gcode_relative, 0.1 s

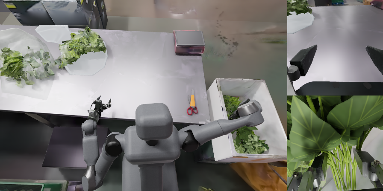R 244 -721 -56, 7 6 -100, -64 77 0, 49. L 416 335 131, 92 -25 -29, -27 -96 -1, 88. Camera -182 50 1251, 47 -2 -88, -5 -100 -1

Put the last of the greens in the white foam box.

T1 G91 G1 X0.4 Y1.3 Z-14.4 A0.0 B0.0 C0.0 S44.5
T2 G91 G1 X0.0 Y0.0 Z0.0 A0.0 B0.0 C0.0 S88.2
